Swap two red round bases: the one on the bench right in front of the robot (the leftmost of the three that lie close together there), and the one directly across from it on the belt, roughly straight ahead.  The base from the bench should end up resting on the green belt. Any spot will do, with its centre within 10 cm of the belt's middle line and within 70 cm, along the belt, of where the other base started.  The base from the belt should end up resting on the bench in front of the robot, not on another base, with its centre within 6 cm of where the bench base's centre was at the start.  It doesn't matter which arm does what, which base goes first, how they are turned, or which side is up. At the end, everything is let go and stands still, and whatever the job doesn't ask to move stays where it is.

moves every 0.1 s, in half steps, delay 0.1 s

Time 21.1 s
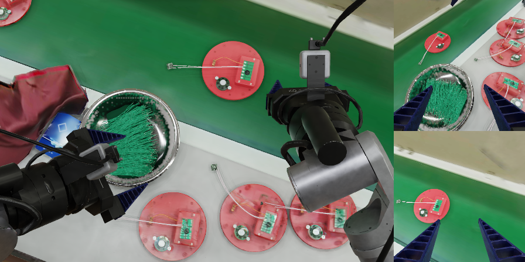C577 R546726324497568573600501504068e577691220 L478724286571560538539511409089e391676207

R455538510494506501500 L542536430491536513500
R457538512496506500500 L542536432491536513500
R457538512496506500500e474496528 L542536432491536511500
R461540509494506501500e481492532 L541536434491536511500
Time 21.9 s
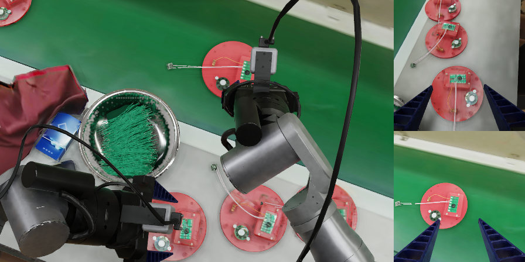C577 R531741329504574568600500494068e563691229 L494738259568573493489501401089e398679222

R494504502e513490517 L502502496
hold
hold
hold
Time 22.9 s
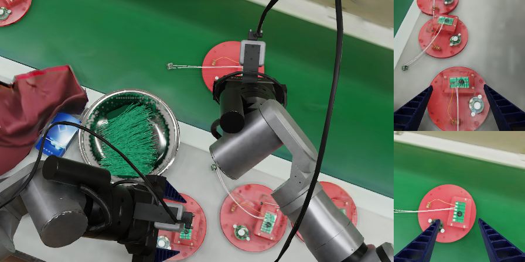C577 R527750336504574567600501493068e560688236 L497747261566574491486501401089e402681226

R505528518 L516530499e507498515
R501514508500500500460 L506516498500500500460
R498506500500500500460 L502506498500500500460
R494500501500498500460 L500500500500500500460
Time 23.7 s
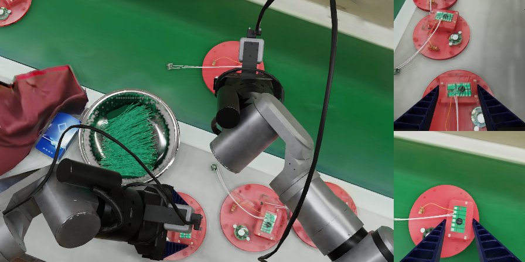C577 R528756339505574567600500493046e560686241 L499751260566574491486501401064e404682228

R496450496 L500450500
R493418491e535490507 L499418512
R491398483e537486511 L497398516
R487430493 L501434514
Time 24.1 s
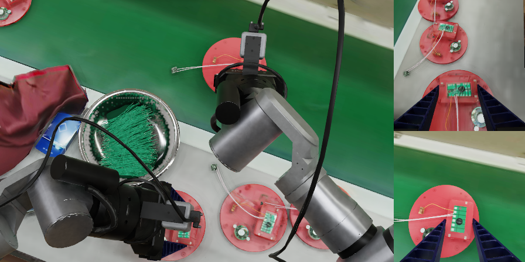C577 R528744336506575566600499492046e563685241 L499740261566575491487499401064e402679230

R490476501 L503478508
hold
hold
hold
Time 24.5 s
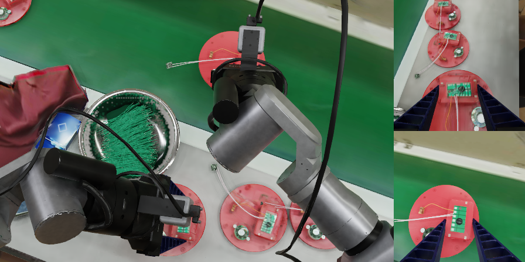C577 R526738336505574567600500493046e565684242 L499734262566574491486501401064e400677232

hold
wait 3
R506496479500490500490 L488498519500490500490
R515492459500480500490 L475496536500482500490
R523490436500472500490 L459494560500472500490
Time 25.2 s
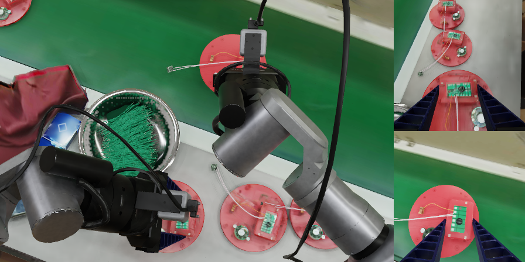C577 R528737333501574567600500498046e569684239 L498733265567574494491501400064e399676232

R521486420500464502490 L450492578500464500490
R517486412500462502490 L444490593500464500490
R515484412500462502490 L442490599500464500490
R509484411500462502490 L443490605500462500490
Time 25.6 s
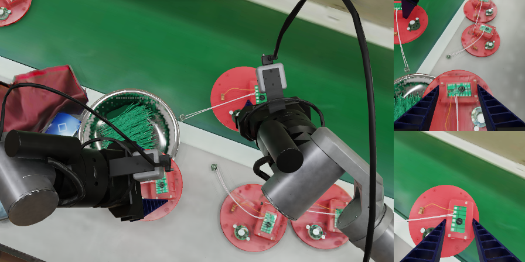C577 R532735316484575565597500524046e588682227 L487731282566574511516500401064e396673230

R507484411502464500490 L447490607500462500490
R492486410502462500490 L451490610500462500490
R484490411500462500490 L457492610502464500490
R469494412498462500490 L463492613502464500490
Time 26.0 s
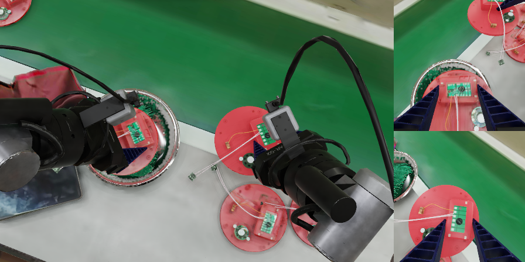C577 R533732298466574558586499551046e603674216 L477729304561574528543500410064e397672234

R457498415498462502490 L468494615500464500490
R440502427500462502490e507494489 L476496616500464500490
R432508433500464500490e492508503 L480502616500464500490e558510547
R419510445498464502490 L490508615502464500490e571510552
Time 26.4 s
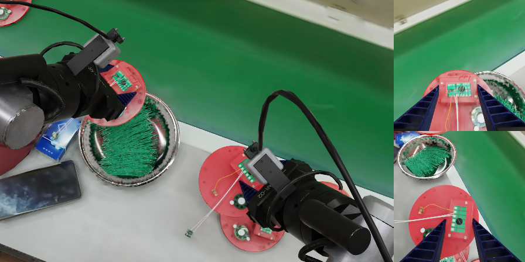C577 R523732282452574547569499573046e608669213 L470729329551574544565500424064e405672242

R414512457498462502490 L496514615500462500490
R415520467500462502490 L499536606500464500490
R415526471500462500490 L500556598500464500490
R428544476500466500490 L497578560496466502490
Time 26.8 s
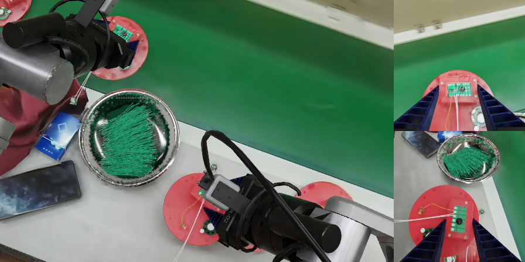C577 R506735273440574531546500589046e603673220 L469733353537573557584500445064e420673253

R440556481500470500490 L499582530498470502490
R469562487498478498490 L499576508498478502490
R486554495500482500490 L498562500498484500490
R498544500500490500490 L498542502500490500490
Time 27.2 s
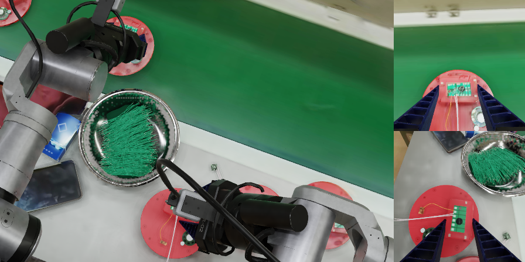C577 R496746269435574518526500596046e596677227 L469748359525574563593500463064e435673257

R498532500498496500490 L500534498498494502490
R496520500 L500520500
R496512500 L500512498
R496504498e495508492 L500506498
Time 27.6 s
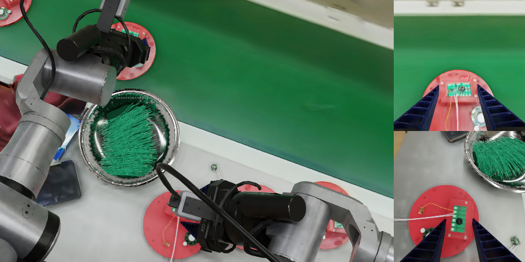C577 R496752269435574515523500597046e595677228 L469754360522574563594501467064e441672259

R498502498e495508492
hold
hold
hold
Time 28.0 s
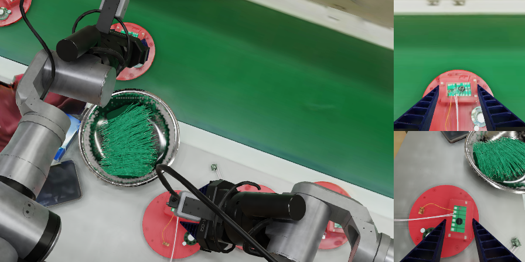C577 R496752269435574515523500597046e594678227 L469754360521574563594501467064e441672259

R498502498500500500524 L502502500500500500524
R498502498500500500524 L500502500500500500524
R500500498500500500520 L500502500500500500520
R500500500 L500498500
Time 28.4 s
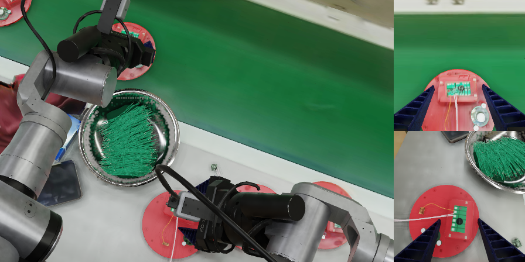C577 R496752269435574515523500597067e594678227 L469755359521574563594501467085e441672259

hold
hold
L492504499
R506478499 L491482493
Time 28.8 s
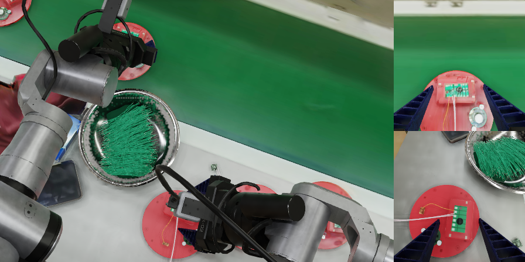C577 R496752269435574515523500597069e595678227 L470754360522574564594500467086e440672258

R512458497 L493460489
R518426498 L496428482
R524404496 L496406474
R524392498 L496396474
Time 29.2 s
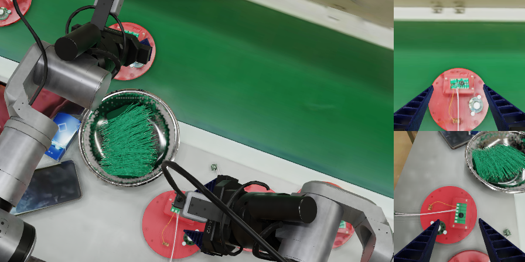C577 R499742268435575515523501597069e599673227 L468744356521575563595500468086e431675255

R524394496 L496396476
R512438501 L499438488
R500480504 L502480498
L500504496
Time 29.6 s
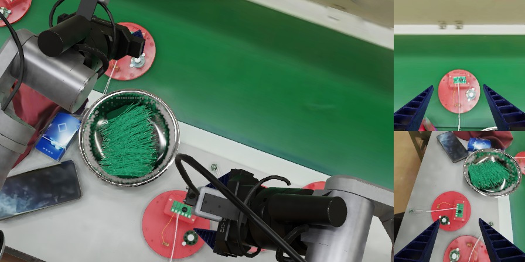C577 R503726267435574515523500597069e605665229 L467728353522574564594501467086e422675252

hold
hold
hold
hold
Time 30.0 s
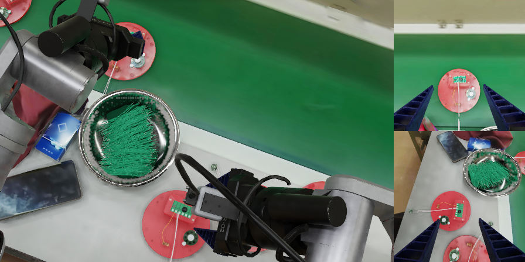C577 R503726267435574515523500597069e605665229 L467728353522574564594501467086e422675252

hold
hold
hold
hold
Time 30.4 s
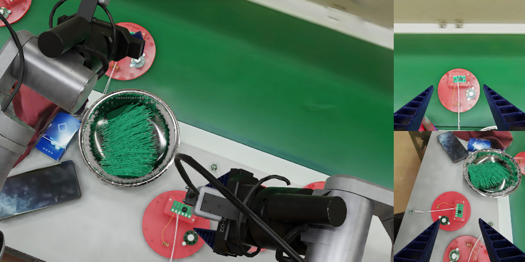C577 R503726267435574515523500597069e605665229 L467728352522574564594501467086e422675252

hold
hold
hold
hold
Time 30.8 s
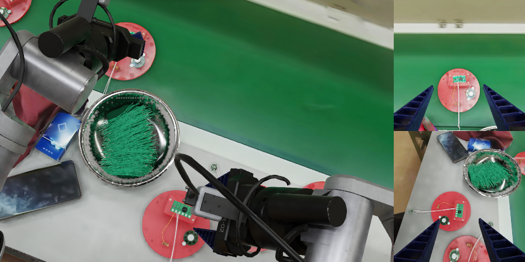C577 R503726267435574515523500597069e605665229 L467728352522574563594501467086e422675252

done
